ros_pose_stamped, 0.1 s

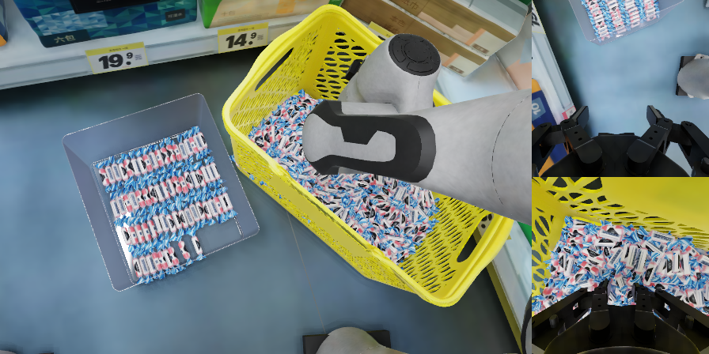R 436 -294 76, 0 0 -100, -46 -89 0, 32. L 325 317 316, 0 2 -100, -100 0 0, 85. Camera 168 -22 830, 24 -17 -96, -4 -99 16
right_pose: {position: {x: 0.4355, y: -0.2938, z: 0.0756}, orientation: {x: -0.972, y: 0.236, z: 0.000, w: 0.000}}
right_gripper: {position: 0.0316}
left_pose: {position: {x: 0.3254, y: 0.3168, z: 0.3163}, orientation: {x: -0.708, y: 0.706, z: 0.009, w: 0.005}}
left_gripper: {position: 0.0850}

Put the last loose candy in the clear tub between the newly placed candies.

right_pose: {position: {x: 0.4367, y: -0.2917, z: 0.0735}, orientation: {x: -0.971, y: 0.241, z: 0.001, w: 0.000}}
